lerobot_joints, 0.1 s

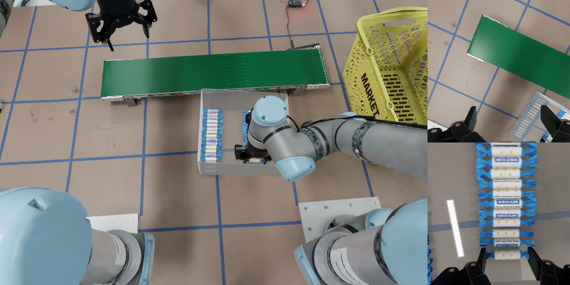R joints 111 -88 142 -143 -90 27, 264 -125 13, -3 0 -100, -10 -99 0, 61. L joints -96 -90 -89 -91 93 -32, 477 199 342, -1 5 -100, 43 -90 -5, 89. Camera -38 20 897, 39 -2 -92, -6 -100 -1
{"right_j1.pos": 110.7, "right_j2.pos": -88.1, "right_j3.pos": 142.2, "right_j4.pos": -142.5, "right_j5.pos": -90.1, "right_j6.pos": 26.7, "right_grip.pos": 69, "left_j1.pos": -96.0, "left_j2.pos": -89.8, "left_j3.pos": -88.7, "left_j4.pos": -91.2, "left_j5.pos": 93.0, "left_j6.pos": -32.0, "left_grip.pos": 100}

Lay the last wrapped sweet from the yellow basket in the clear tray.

{"right_j1.pos": 110.3, "right_j2.pos": -87.6, "right_j3.pos": 141.7, "right_j4.pos": -142.7, "right_j5.pos": -90.0, "right_j6.pos": 26.3, "right_grip.pos": 24, "left_j1.pos": -96.0, "left_j2.pos": -89.8, "left_j3.pos": -88.7, "left_j4.pos": -91.2, "left_j5.pos": 93.0, "left_j6.pos": -32.0, "left_grip.pos": 100}
